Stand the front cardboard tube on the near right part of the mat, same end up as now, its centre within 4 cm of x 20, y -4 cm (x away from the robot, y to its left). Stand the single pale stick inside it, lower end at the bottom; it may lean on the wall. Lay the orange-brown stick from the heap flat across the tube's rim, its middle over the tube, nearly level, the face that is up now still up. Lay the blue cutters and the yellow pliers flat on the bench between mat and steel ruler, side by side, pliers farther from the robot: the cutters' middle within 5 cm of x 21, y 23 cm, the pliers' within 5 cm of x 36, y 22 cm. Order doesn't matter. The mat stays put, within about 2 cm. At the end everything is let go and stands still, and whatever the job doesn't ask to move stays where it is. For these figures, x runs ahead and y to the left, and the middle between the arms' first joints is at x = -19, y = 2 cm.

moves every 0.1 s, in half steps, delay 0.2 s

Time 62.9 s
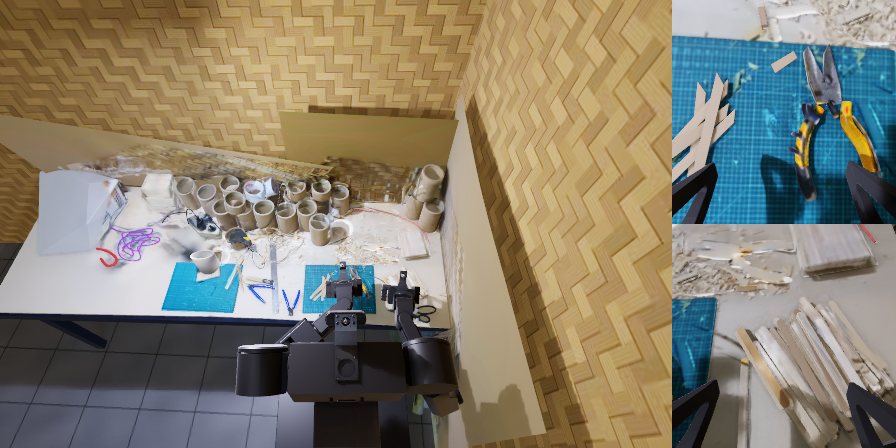C556 R565844401507570571600499492100e593814297 L515848403503587548600495503096e455813334

L521510503500500507500e521484525
L507506503
L504500502
L507496503
L505496504
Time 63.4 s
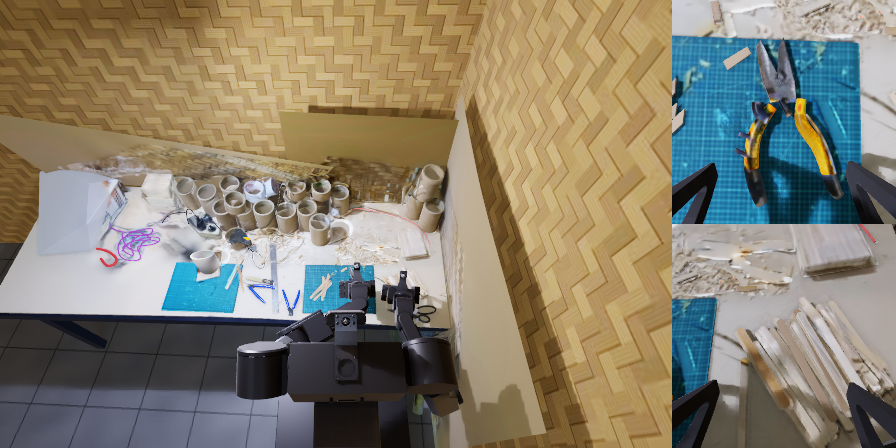C556 R565844401507570571600499492100e593814297 L522850403499587549600499503096e461808343

L505496504
L506498501
L504498500
hold
hold
hold
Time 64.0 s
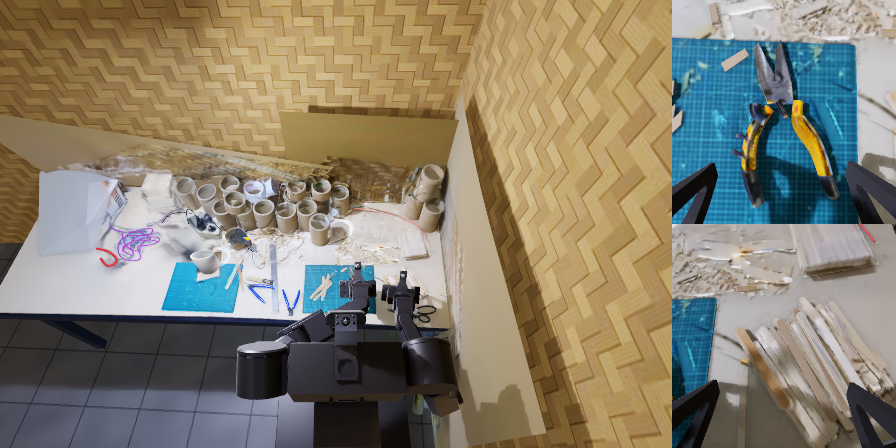C556 R565844401507570571600499492100e593814297 L523849403499587549600499503096e462808343

L501502502
L502504503
L502510506
L503516508
L501524509
L498528508
L496530500e504498502
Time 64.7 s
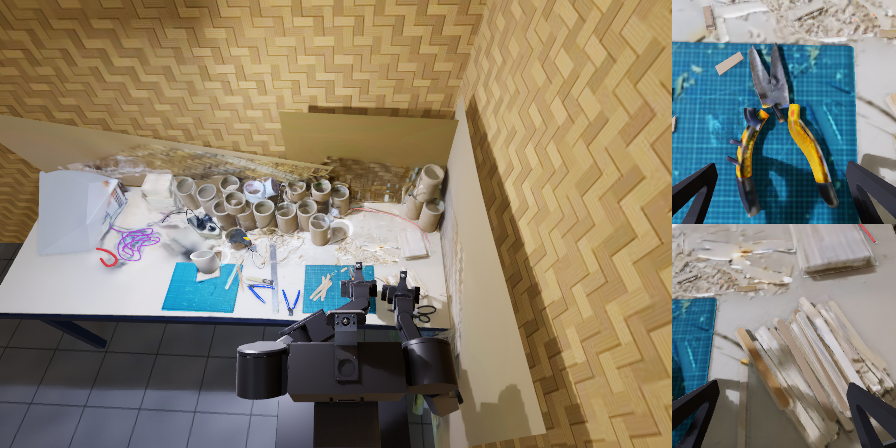C556 R565844401507570571600499492100e593814297 L524851405500586550600500501096e463808343

L495528496e502498503
L494522499
L494514502
L494516499
L499516498
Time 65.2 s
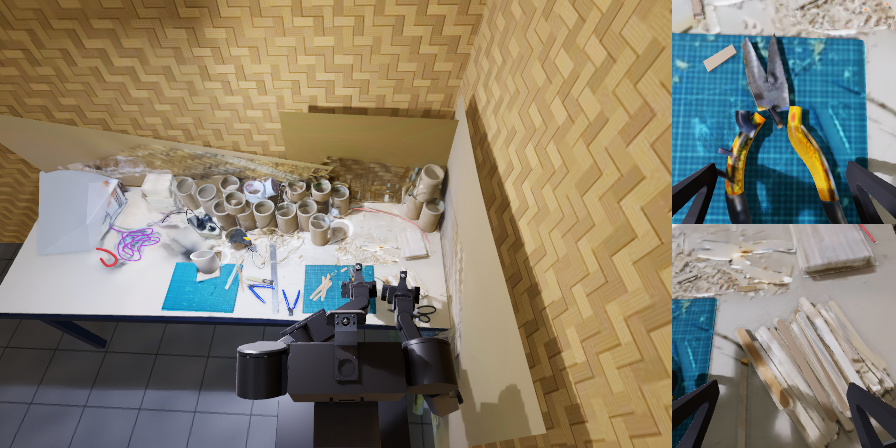C556 R565844401507570571600499492100e593814297 L523856406499587550600500502096e464808343

L500518496
L498516494
L498514494e500496507
L498510497e498496508
L494506499
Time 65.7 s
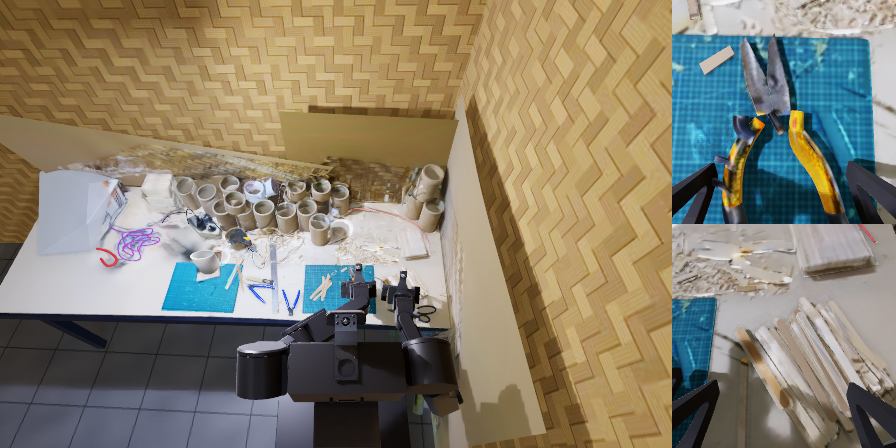C556 R565844401507570571600499492100e593814297 L524859406500587549600498503096e465808343

L492502503
L492504503
L492502503
L494502502
L496502500
L496502500
L496502500
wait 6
L499502498501498502460
L497502499501498502460
L502500499500500500460
